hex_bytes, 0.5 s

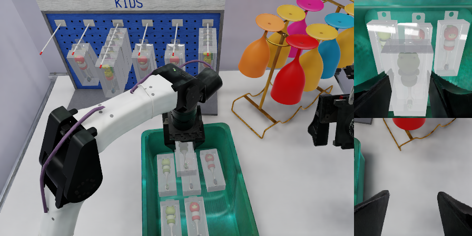R 302 477 372, -6 53 85, 100 0 7, 66. L -10 627 437, -5 96 28, 100 2 9, 48. Camera 751, -3 76 65, 100 4 0

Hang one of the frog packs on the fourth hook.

800800800800800800454A7E6406BF6CAC198769E0
